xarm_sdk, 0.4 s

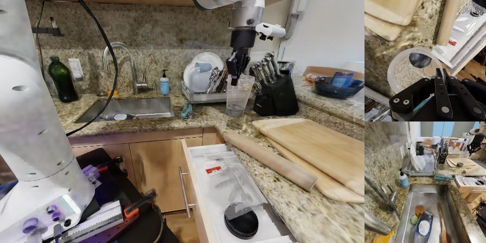R 567 -171 387, 1 2 -100, -100 0 -1, 7. Camera 40 -432 508, 62 63 -46, 71 -70 0
arm.set_servo_cartesian([566.7, -171.4, 387.1, -179.3, 1.4, -89.7])
arm.set_gripper_position(64)

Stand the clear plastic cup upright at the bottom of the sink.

arm.set_servo_cartesian([523.2, -32.8, 404.6, -180.3, 0.0, -101.7])
arm.set_gripper_position(4)
